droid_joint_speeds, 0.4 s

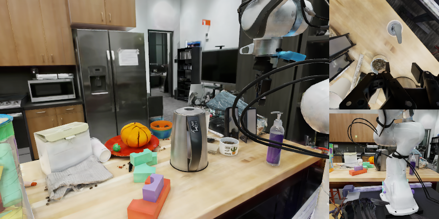R joints -34 -38 2 -155 1 120 -69, 296 -186 252, 2 -4 -100, -58 81 -4, 47. Camera -25 515 408, 76 -60 -26, -62 -78 -2

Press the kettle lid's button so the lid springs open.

[-0.03, 0.10, 0.51, 0.17, 0.30, -0.01, 1.41, 0.91]
